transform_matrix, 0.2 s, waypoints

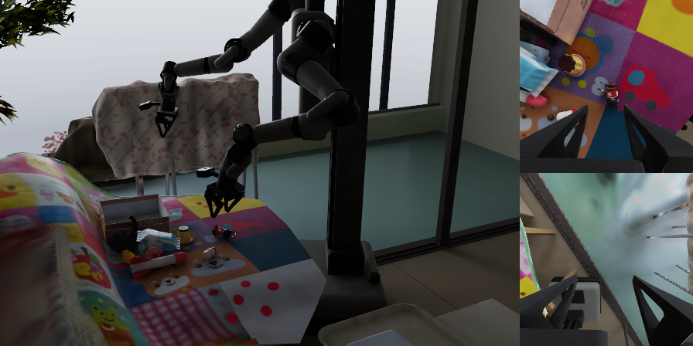R 594 -294 158, 15 -1 -99, 0 -100 1, 89. L 311 335 92, 22 -15 -96, -61 -79 -2, 57. Base. Camera 121 1990 822, 4 -94 -34, -100 -4 0
right matrix: 0.988 -0.005 0.154 0.594 -0.004 -1.000 -0.007 -0.294 0.154 0.006 -0.988 0.158; gripper: 0.089
left matrix: 0.758 -0.613 0.225 0.311 -0.595 -0.790 -0.149 0.335 0.269 -0.021 -0.963 0.092; gripper: 0.057
base: 0.000 0.000 0.000

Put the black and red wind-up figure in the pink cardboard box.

right matrix: 0.988 -0.005 0.154 0.597 -0.004 -1.000 -0.007 -0.293 0.154 0.006 -0.988 0.156
left matrix: 0.758 -0.613 0.225 0.305 -0.595 -0.790 -0.149 0.336 0.269 -0.021 -0.963 0.082
base: 0.000 0.000 0.001
